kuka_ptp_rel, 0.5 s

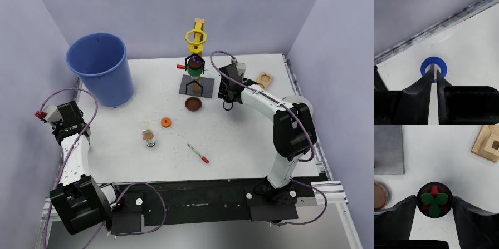R joints 22 105 76 -25 24 28, 433 -189 109, 66 -17 -73, -25 -97 0, 57. L joints 20 66 44 -26 -29 -29, 249 475 143, 36 68 -64, 88 -48 -1, 6. Camera -158 35 957, 47 -2 -88, -5 -100 0

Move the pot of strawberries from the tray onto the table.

R: PTP_REL {A1 8.83, A2 -0.30, A3 -3.35, A4 -2.19, A5 5.73, A6 10.23}
R: GRIP(16.5)
L: GRIP(0.0)
